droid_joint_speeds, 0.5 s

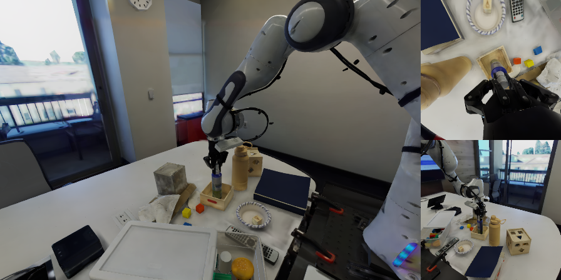R joints 2 40 -7 -107 9 147 1, 624 -60 173, -2 1 -100, 24 97 0, 29. Camera 163 539 625, 60 -72 -36, -77 -63 -2

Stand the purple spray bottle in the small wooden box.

[-0.01, 0.02, 0.01, -0.05, 0.01, 0.07, -0.02, 1.00]
